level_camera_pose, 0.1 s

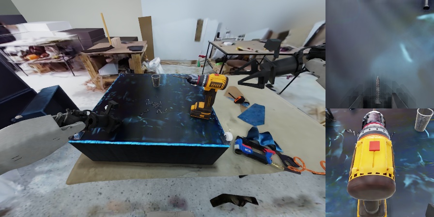R 317 200 397, -85 44 30, 33 0 94, 89. L -242 437 350, 35 75 57, 83 4 -56, 26. Base. Head 0 43. Camera 450, -1 69 72, 100 1 0
R579550349415544530533500594089 L440609338535575557583504444026 B500500500 E500500

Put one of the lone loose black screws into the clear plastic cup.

R579550349415544530533500594090 L440611338534575556583504445021
